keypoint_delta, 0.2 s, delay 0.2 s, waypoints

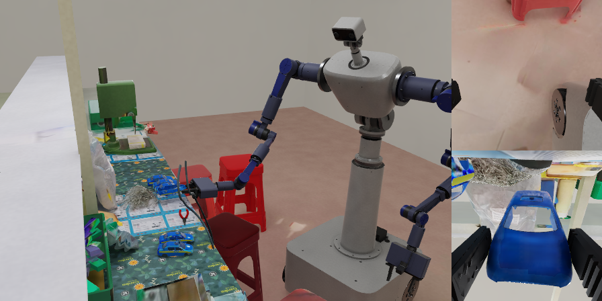R -201 811 1689, -93 -9 -35, 36 0 -93, 50. L 707 1065 1336, -27 94 -21, -65 -2 76, 82. Base. Camera 857, 0 34 94, 100 0 0

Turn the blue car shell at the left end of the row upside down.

R501511500506501486495501514 L499500500 B500500500
